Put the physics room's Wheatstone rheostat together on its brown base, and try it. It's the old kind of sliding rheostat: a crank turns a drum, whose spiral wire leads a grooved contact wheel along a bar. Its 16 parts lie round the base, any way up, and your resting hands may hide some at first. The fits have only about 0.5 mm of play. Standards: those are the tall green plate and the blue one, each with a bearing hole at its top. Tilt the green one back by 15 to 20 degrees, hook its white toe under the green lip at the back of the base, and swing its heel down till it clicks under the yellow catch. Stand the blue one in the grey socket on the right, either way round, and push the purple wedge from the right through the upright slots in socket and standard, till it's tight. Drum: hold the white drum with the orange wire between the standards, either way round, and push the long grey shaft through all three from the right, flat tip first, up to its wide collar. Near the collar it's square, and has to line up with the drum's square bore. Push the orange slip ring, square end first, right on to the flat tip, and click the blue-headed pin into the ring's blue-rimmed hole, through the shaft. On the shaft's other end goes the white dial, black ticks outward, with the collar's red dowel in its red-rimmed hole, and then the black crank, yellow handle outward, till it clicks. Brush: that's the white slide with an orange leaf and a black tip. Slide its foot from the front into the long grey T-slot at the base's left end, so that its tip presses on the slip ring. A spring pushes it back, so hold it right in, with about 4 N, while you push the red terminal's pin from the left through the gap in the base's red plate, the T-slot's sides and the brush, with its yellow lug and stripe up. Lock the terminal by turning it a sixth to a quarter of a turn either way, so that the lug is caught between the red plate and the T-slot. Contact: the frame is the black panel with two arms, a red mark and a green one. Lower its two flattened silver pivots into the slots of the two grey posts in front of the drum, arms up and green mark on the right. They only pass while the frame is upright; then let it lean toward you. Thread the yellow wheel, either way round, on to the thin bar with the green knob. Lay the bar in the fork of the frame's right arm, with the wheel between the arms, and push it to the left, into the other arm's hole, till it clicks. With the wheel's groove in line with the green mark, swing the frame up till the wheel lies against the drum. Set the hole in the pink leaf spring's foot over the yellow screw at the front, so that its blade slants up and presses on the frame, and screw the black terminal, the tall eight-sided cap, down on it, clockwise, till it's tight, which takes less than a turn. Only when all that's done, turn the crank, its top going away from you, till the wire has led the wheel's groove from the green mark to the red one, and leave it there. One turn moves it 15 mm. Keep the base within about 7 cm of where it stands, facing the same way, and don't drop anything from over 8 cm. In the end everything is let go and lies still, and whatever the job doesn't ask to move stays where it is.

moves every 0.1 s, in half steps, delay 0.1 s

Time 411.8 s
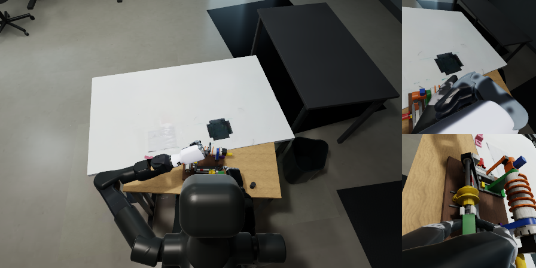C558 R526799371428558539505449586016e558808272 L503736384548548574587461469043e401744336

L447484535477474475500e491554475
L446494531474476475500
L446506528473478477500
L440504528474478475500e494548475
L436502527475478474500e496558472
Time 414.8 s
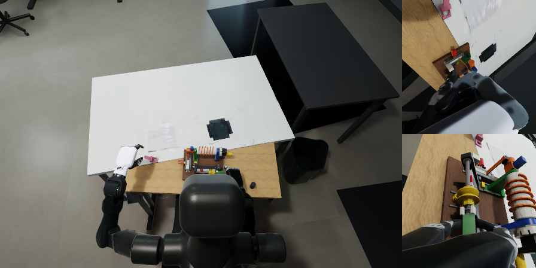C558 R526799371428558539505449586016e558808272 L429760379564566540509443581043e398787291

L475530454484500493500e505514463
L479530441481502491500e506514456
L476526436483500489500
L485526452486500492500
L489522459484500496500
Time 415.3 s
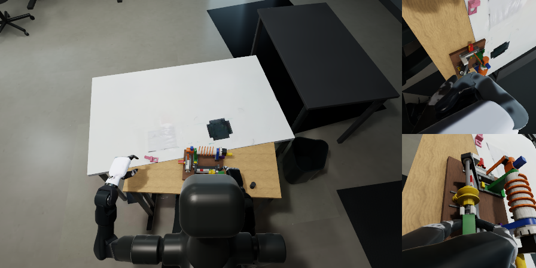C558 R526799371428558539505449586016e558808272 L423766366570565530505454589043e397789280

L493518461484502496500
L495514462486502498500e494496478
L495512468487500499500e494496480
L498508479491500497500
L500506483493500499500
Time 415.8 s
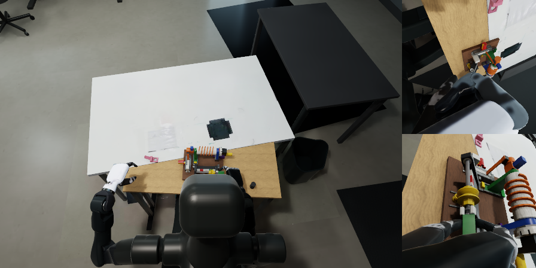C558 R526799371428558539505449586016e558808272 L422769360572566523505462592043e396788275

L500508483490500499500
L501506482490502499500
L500506483492502500500
L500506483492500500500
L500504486493500499500e484484482
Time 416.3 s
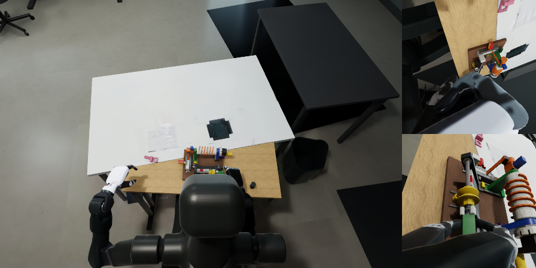C558 R526799371428558539505449586016e558808272 L422770356573566518505468595043e394787273

L500502492e487486485
L497502494
L500502497
hold
hold
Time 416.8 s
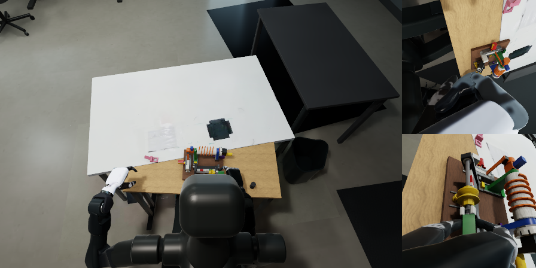C558 R526799371428558539505449586016e558808272 L422771355573567517505471595043e392785271

R502496510506502500490
R506490520510500498490
R505488527513500498490
R505488530513500498490
R505492530513500498490
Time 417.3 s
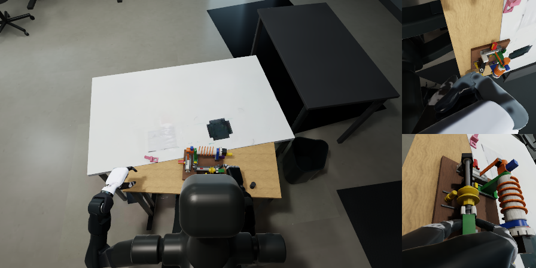C558 R526797375428554543505442582016e559808274 L422771355573566517505471595043e392785271

R505492530513500498490
R505494532513500498490
R505496532513502498490
R505500532513502498490
R505502532513500498490e520498525
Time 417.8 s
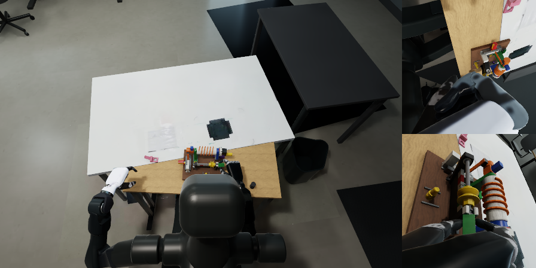C558 R527794381428549550506433574016e560808278 L422771355573566517505471596043e392785271

R505504521507500498490e520498519
R505506518504500498490
R505506518506500497490
R505506521506500497490
R505506513
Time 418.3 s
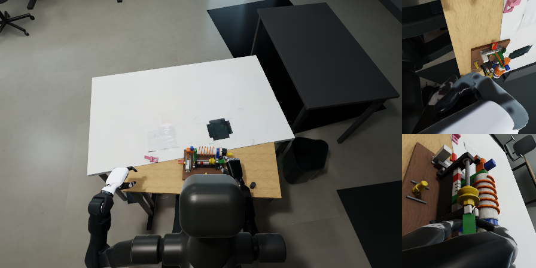C558 R527794386428545553505427568016e562808282 L422771355573566517505471596043e392785271

R505508513504500498490
R505508515
R505510518504500498490
R505510515506502497490e520496516
R504508510e519498509
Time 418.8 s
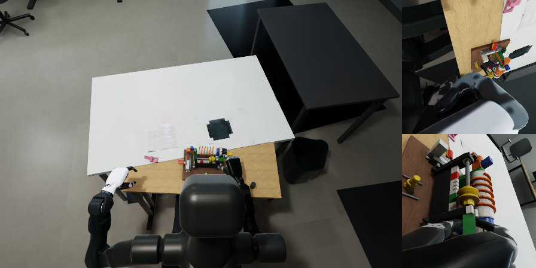C558 R527794389428542556505424565016e563807285 L422771355573566517505471595043e392785271

R504508504
R504506504
R506506503
R504506501
R504506501
R504506501
R504506501
R504506501
R503504500
R503504500
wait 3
R500500500499500501533 L490522513499504516500
R500500500499500501533 L481544529498508528500
R521496495500500500521 L490546537495500537500
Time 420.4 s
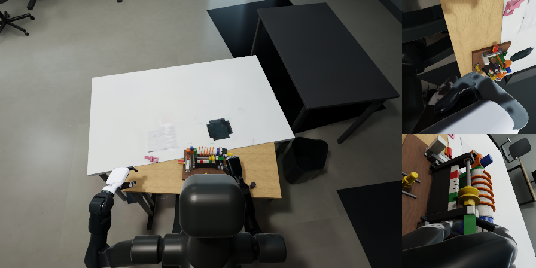C558 R526795390429543555504424564028e566807286 L421773356569571515509472596043e392784272

R546486492503500500505 L504536540495492537500
R565484479499502499500 L519522535498492534500
R579482473496504499500 L521518533499494530500
R571482471494502500500e563492472 L519512529501496525500
R570482467490504499500e564490470 L515516528499496524500
